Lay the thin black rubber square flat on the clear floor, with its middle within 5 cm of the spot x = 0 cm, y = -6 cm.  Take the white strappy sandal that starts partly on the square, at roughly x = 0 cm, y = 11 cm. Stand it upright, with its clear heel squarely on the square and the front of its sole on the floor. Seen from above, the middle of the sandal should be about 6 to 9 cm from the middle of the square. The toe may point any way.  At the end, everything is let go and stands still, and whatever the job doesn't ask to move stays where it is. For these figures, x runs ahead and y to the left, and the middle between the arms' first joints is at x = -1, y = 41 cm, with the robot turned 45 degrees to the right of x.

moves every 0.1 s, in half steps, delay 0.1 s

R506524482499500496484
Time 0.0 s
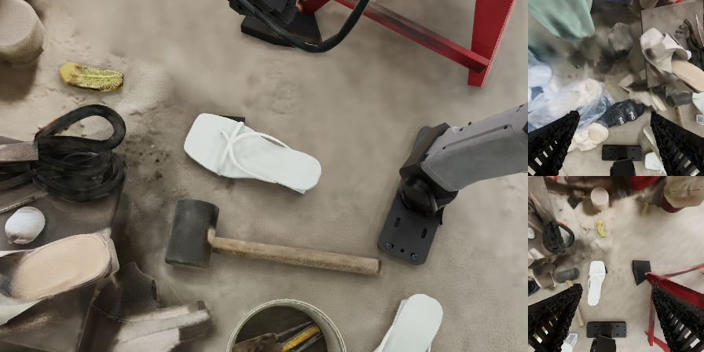C575 R503614333457588521543500590094 L449613206455587520539499592094

R513546463496500493484
R518562450495500491492
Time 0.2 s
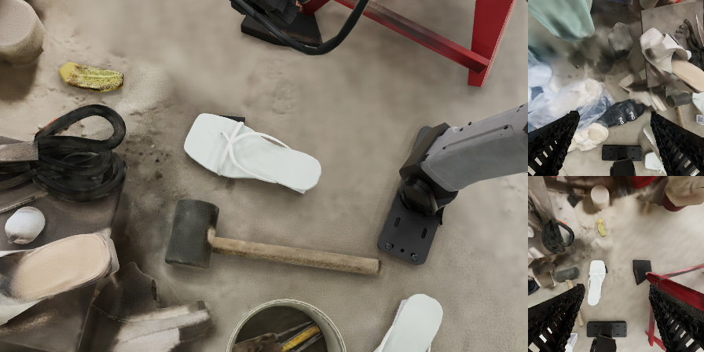C575 R503617332458589519542501591083 L449613206455587520539499592094

R521554449498504494500
R519550454501506496500
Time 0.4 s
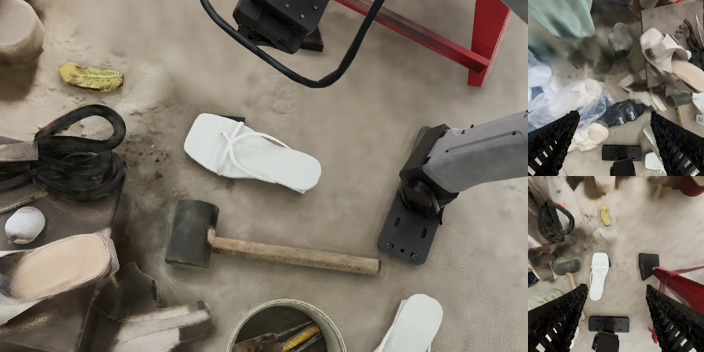C575 R505625325463592514540501592079 L449613206455587520539499592094

R518550458501508496500
R516554460498510494500
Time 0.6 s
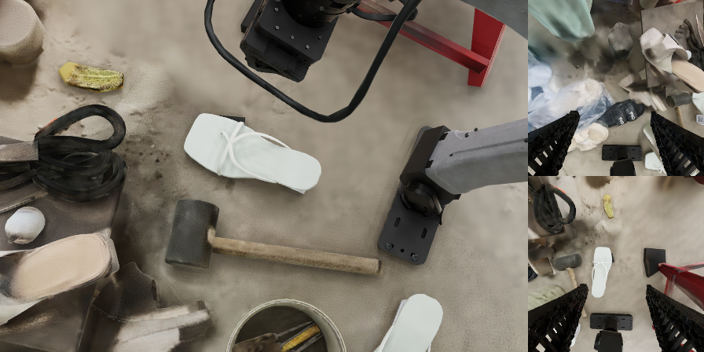C575 R506628322465593514539501592079 L449613206455587520539499592094

R518556460498510494500
R518554460499510496500
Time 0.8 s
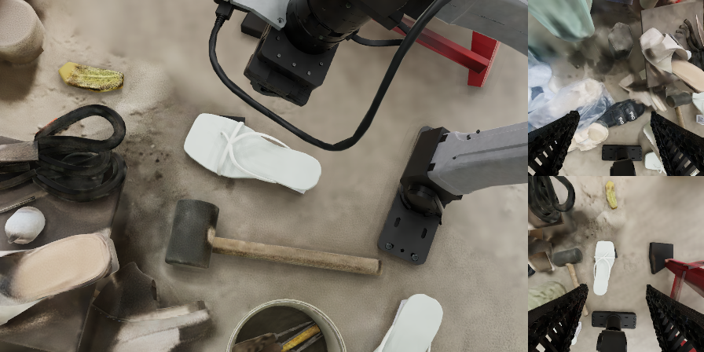C575 R508634317468594512539501592079 L449613206455587520539499592094

R518556458499510496500
R518556458501512496500
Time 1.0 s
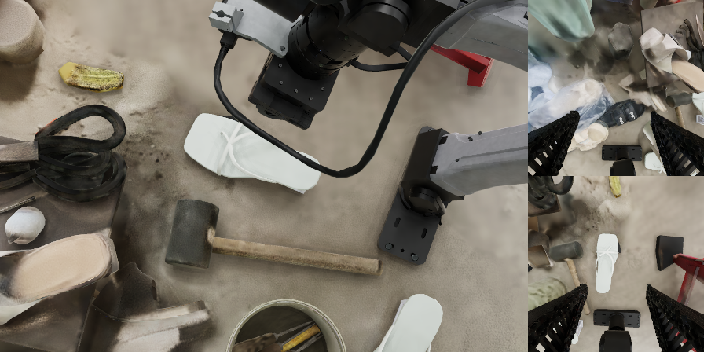C575 R510641312472595510538501592079 L449613206455587520539499592094

R516556458500512494500
R515562463498512494500
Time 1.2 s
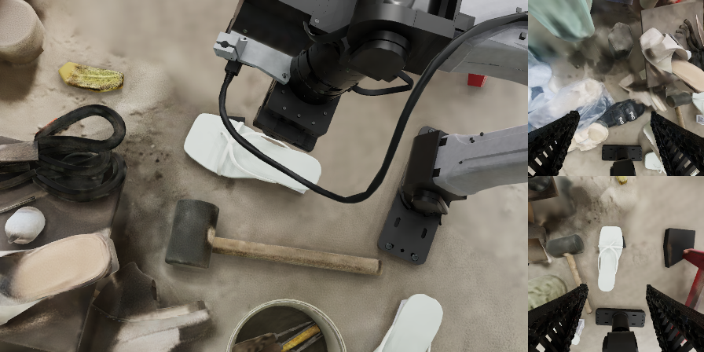C575 R511646307475596509538501593079 L449613206455587520539499592094

R514564469498514494500
R514562474498512494500
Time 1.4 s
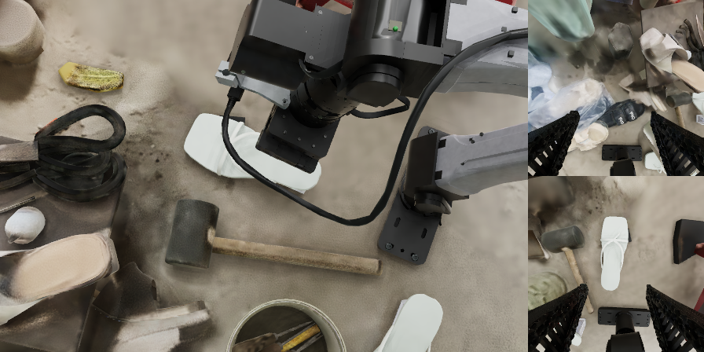C575 R512650304478597509538500592079 L449613206455587520539499592094

R506540484500512500500
R501532496501510502500
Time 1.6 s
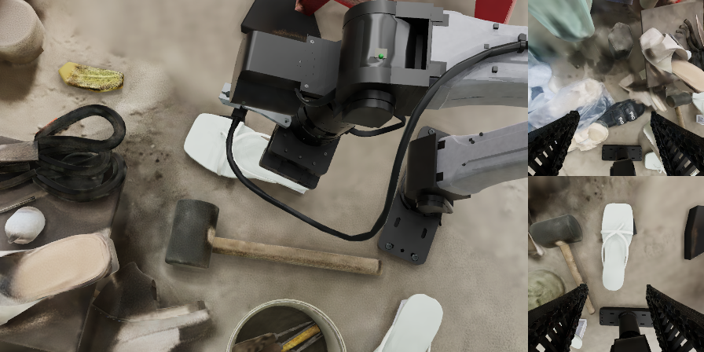C575 R514656302481598507539500592079 L449613206455587520539499592094

R499530502503510503500
R501534502502508501500
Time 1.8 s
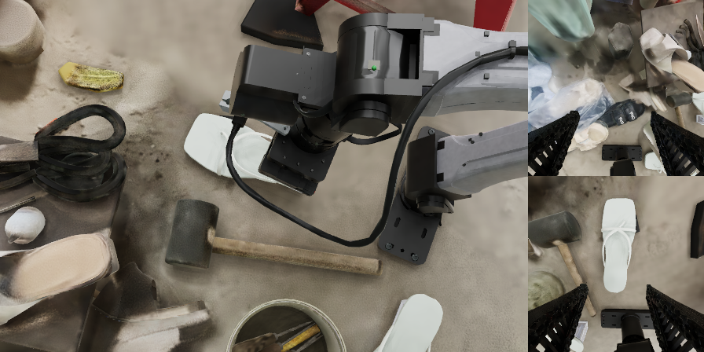C575 R514660301482598507541501591079 L449613206455587520539499592094

R502530501502506501500
R501524504
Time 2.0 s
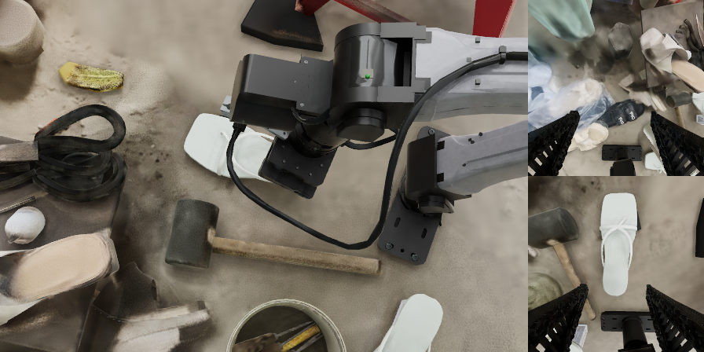C575 R514662301482598507541501591079 L449613206455587520539499592094

R501520504
R501518502
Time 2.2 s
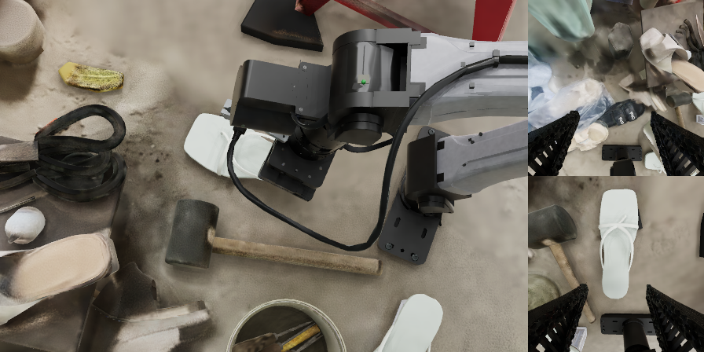C575 R514664301482598507542501591079 L449613206455587520539499592094

R501518502
R502516501502504499500
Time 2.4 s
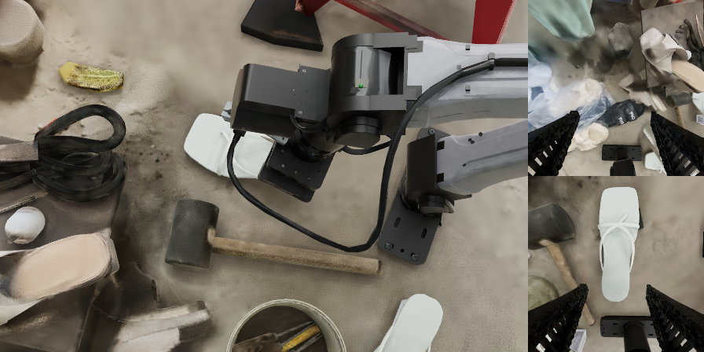C575 R514666300482598507542501591079 L449613206455587520539499592094

R503516503
R503510503
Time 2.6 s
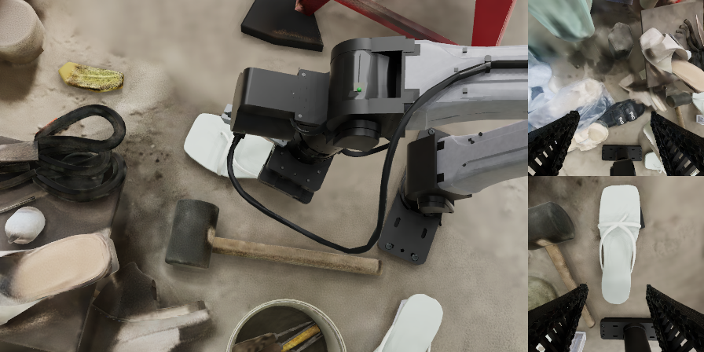C575 R513667300482598507542501591079 L449613206455587520539499592094

R505508503
R505506503
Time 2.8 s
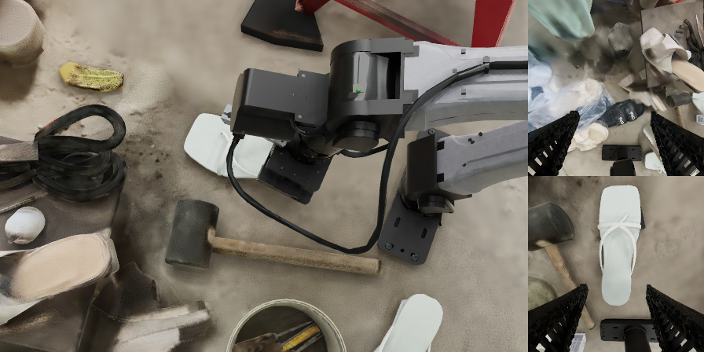C575 R513667300481598507542501591079 L449613206455587520539499592094

R507506502
R507506502
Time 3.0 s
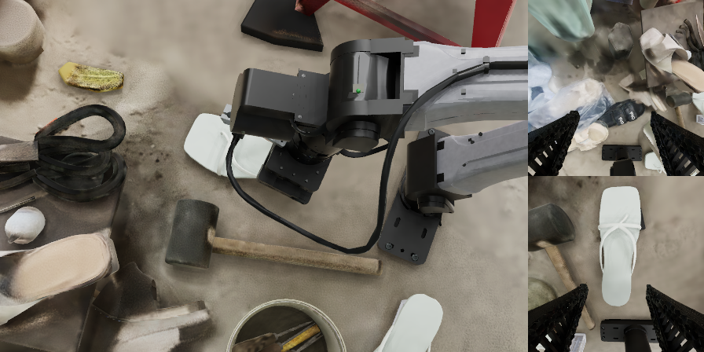C575 R513667300481598507542501591079 L449613206455587520539499592094

R507506502
R505504503
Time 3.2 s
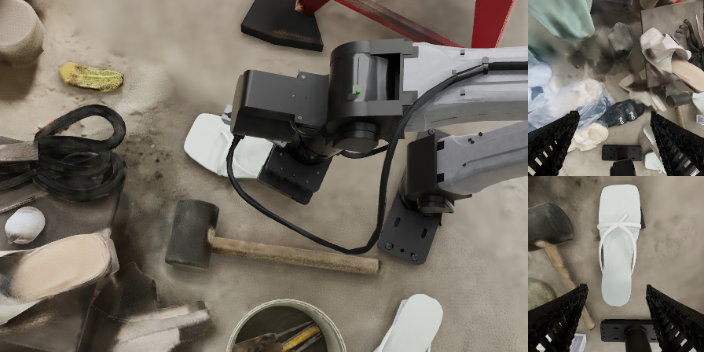C575 R513667300482598508543501591079 L449613206455587520539499592094

R505502503
hold
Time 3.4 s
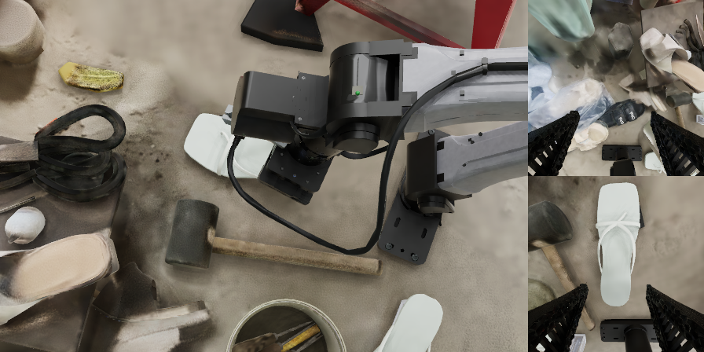C575 R514668301482598508543500590079 L449613206455587520539499592094

hold
hold
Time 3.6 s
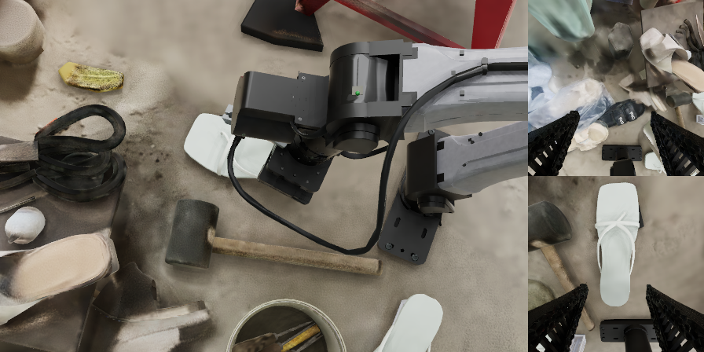C575 R514668301482598509543500590079 L449613206455587520539499592094

R504520499
R505534497500498500500
R503542497
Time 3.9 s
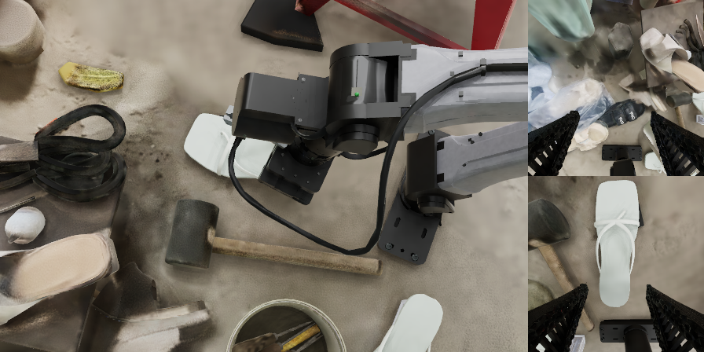C575 R515670301484598508543499590079 L449613206455587520539499592094

R493524498
R487516499500498508500
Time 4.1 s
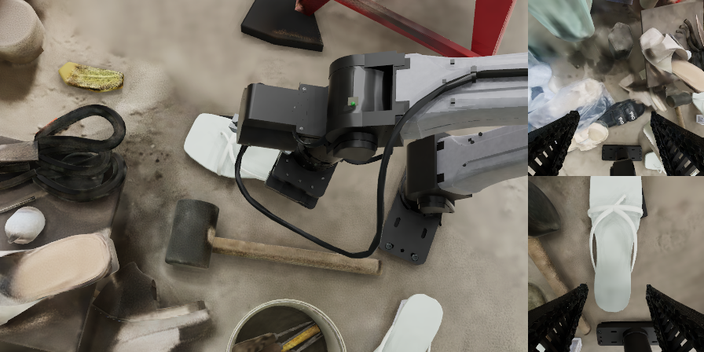C575 R517674300486599508543499590079 L449613206455587520539499592094

R487514499500498508500
R491516498
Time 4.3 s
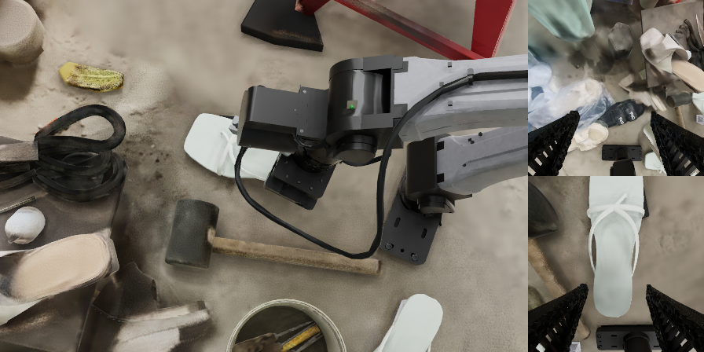C575 R516675300485598508543499590079 L449613206455587520539499592094

R491514496
R489512497500498506500
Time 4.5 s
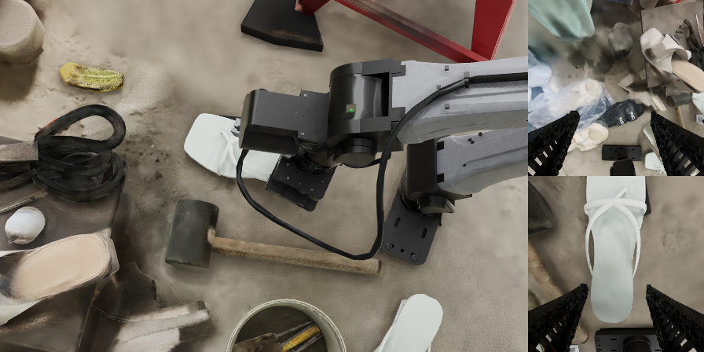C575 R516677300484598508543499590079 L449613206455587520539499592094

R491514496
R491514498
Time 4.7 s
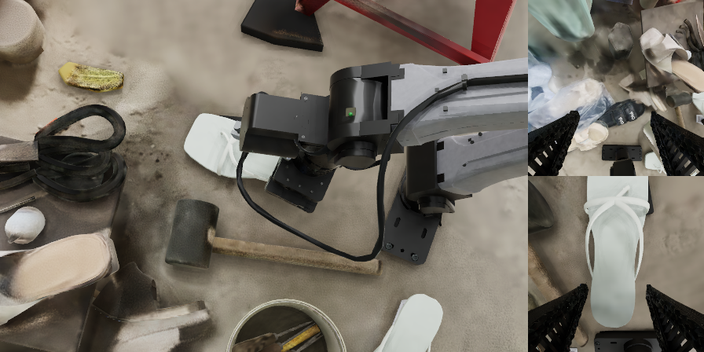C575 R516678300484598508542499591079 L449613206455587520539499592094

R491510498
R491504498
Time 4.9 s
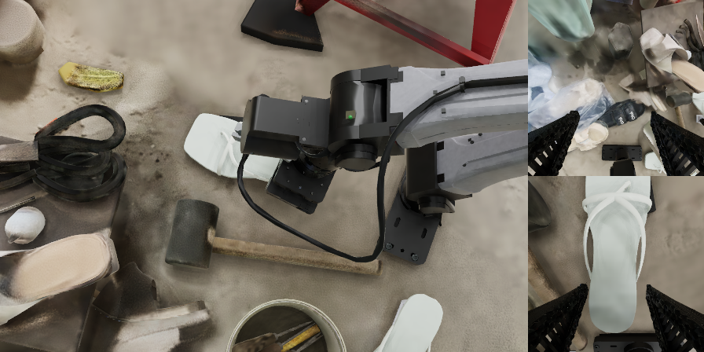C575 R516680300483598508542499591079 L449613206455587520539499592094

R491500498
R493500498
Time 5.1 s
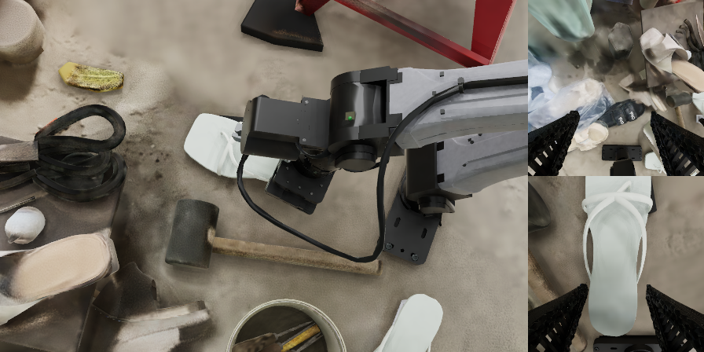C575 R516680300483598508542500591079 L449613206455587520539499592094

R496500499
R496500499
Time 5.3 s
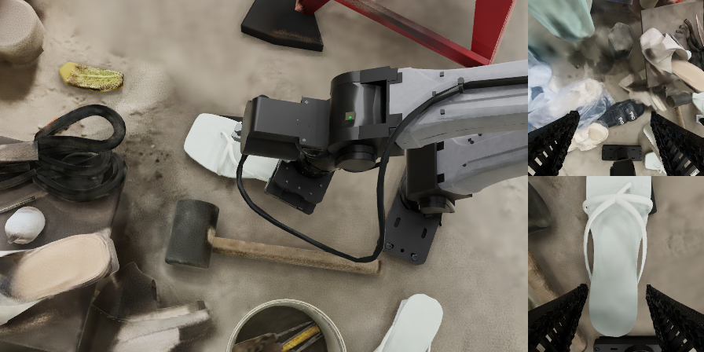C575 R516680300483598508542500591079 L449613206455587520539499592094

hold
hold
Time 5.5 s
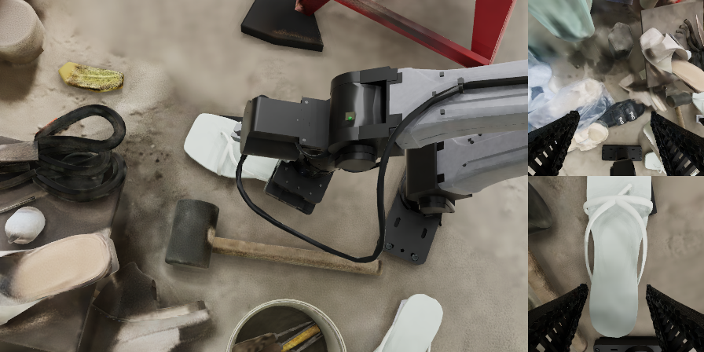C575 R515680300482598509542500591079 L449613206455587520539499592094

hold
hold
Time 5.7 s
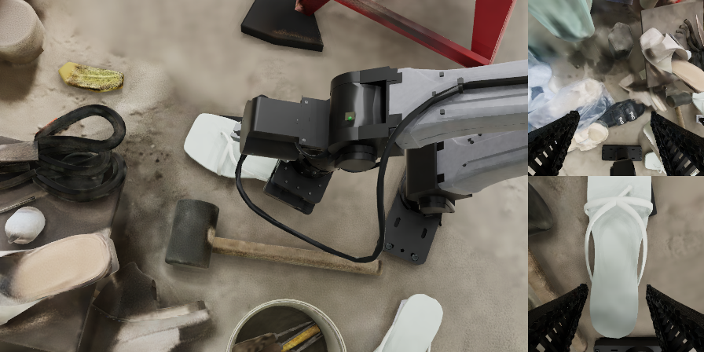C575 R515680300482598509542500591079 L449613206455587520539499592094

hold
R499500498499498498460
R499500498499498498460
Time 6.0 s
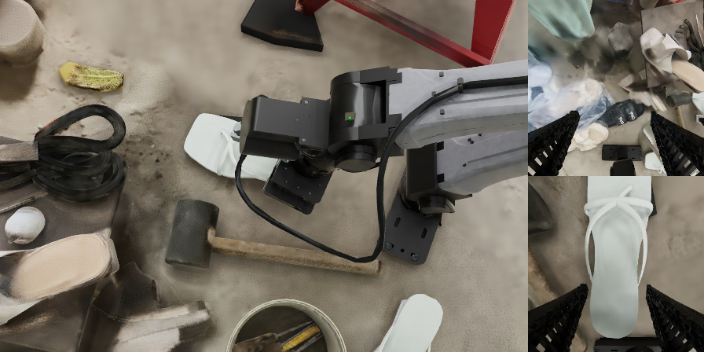C575 R515680300482598509542500591069 L449613206455587520539499592094

R499500498500498500460
R499498498500498500460
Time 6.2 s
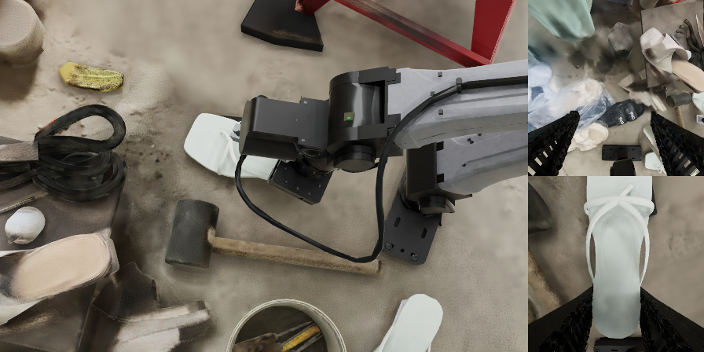C575 R515680300482598508542500591051 L449613206455587520539499592094

R499498498500498500460
R499498498500498500460
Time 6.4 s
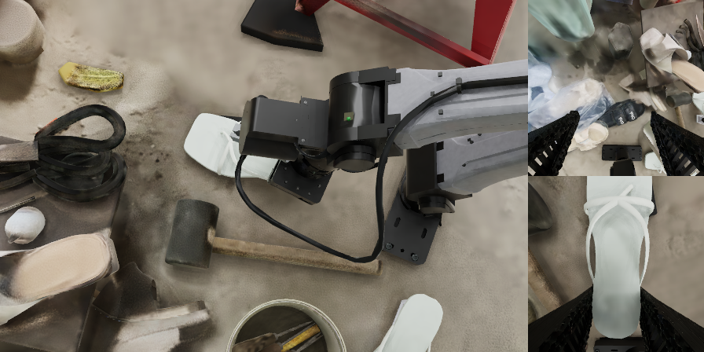C575 R515680300482598508542500591051 L449613206455587520539499592094

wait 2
R500484500
R500470500
R479446516500510500490
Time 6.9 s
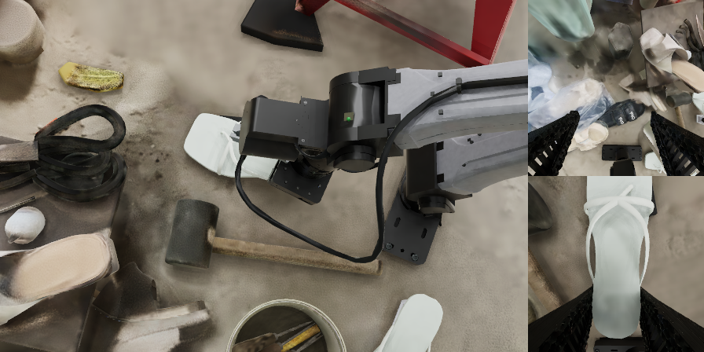C575 R515680300482598508542500591051 L449613206455587520539499592094

R456420530501518502490
R432430547499528504490
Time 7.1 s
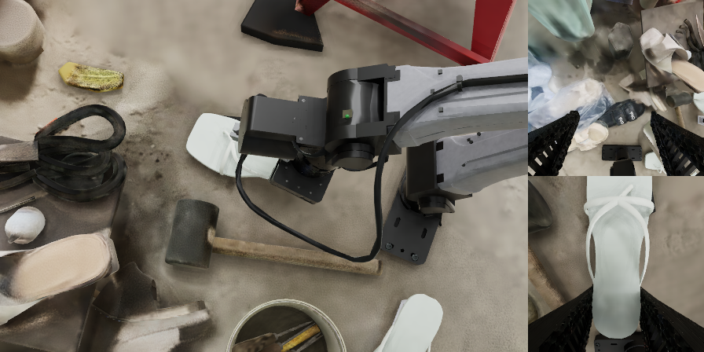C575 R514676301485598509544499590051 L449613206455587520539499592094

R427454559502534506490
R442478553501534502490
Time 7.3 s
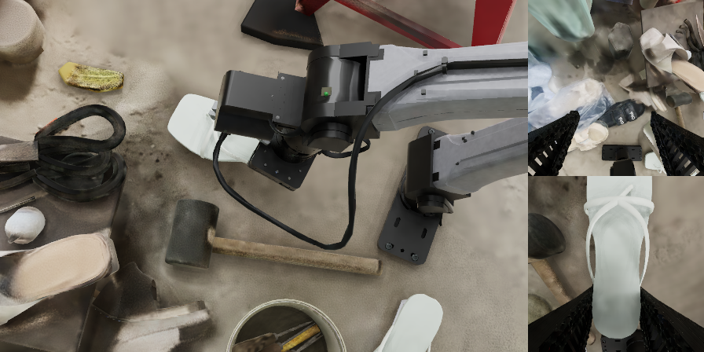C575 R509672304484598509549500587051 L449613206455587520539499592094

R440484553501534504490
R423478560503538510490
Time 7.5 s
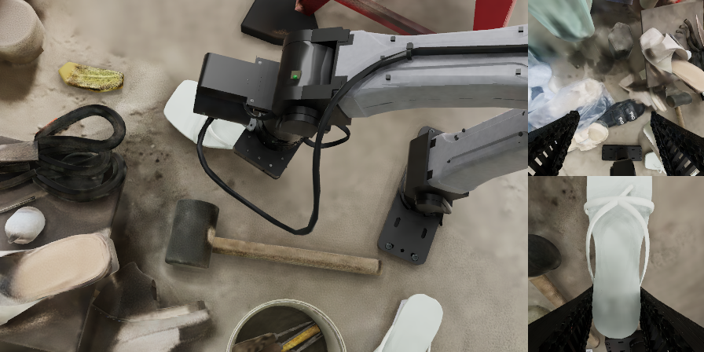C575 R506673307489599509555498583051 L449613206455587520539499592094

R419474561505536511490
R414474565506538513490
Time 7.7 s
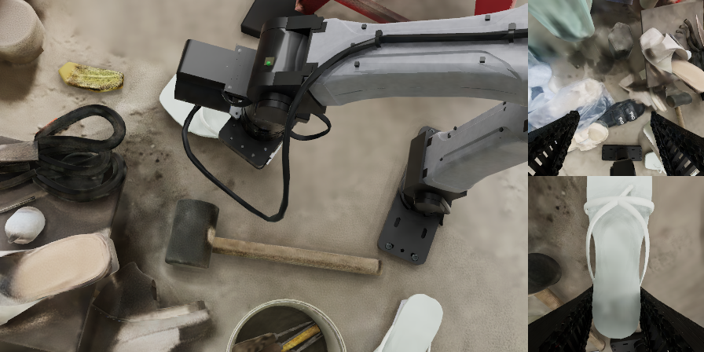C575 R500673312491599510564498577051 L449613206455587520539499592094

R415474568507540512490
R421474569509538512490
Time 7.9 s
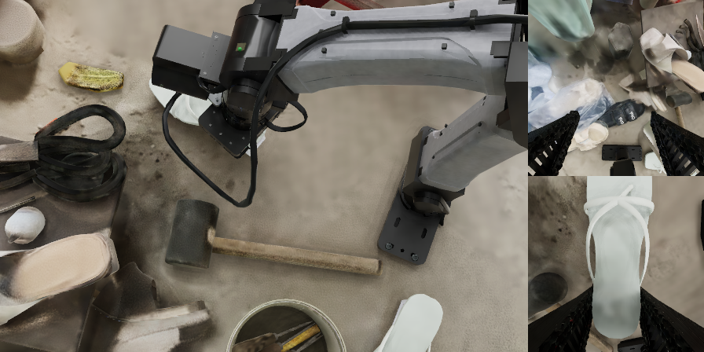C575 R496673314491599510568499574051 L449613206455587520539499592094

R420476571509540512490
R420476573509540510490
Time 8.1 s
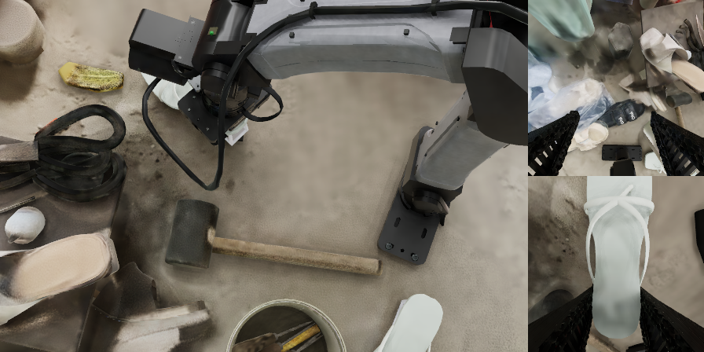C575 R490673318491599511574499568051 L449613206455587520539499592094

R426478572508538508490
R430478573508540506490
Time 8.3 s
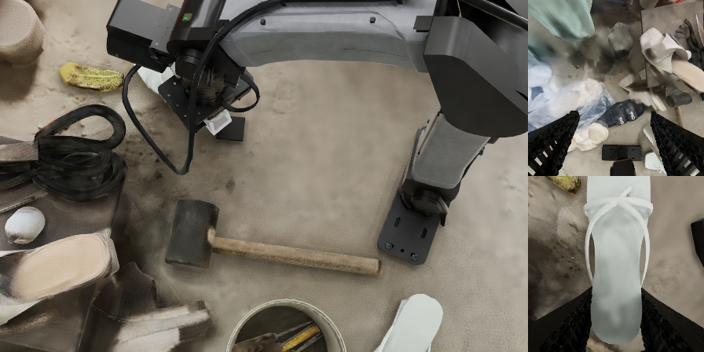C575 R482673324491599513580500560048 L449613206455587520539499592094

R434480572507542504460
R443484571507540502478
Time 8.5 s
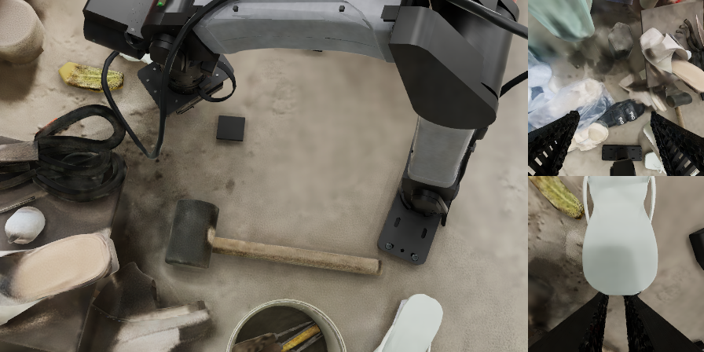C575 R477672327489598514584501555015 L449613206455587520539499592094

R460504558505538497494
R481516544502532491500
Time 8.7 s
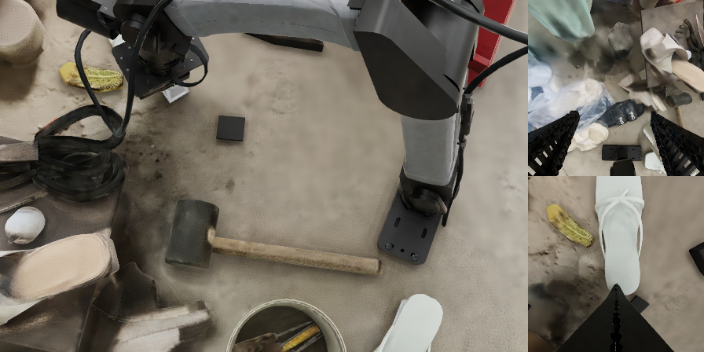C575 R470671332487598517588503547000 L449613206455587520539499592094

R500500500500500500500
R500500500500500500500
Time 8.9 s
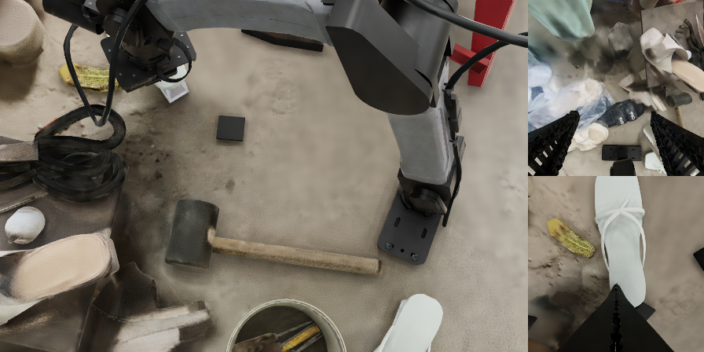C575 R467673334489598517591503542000 L449613206455587520539499592094

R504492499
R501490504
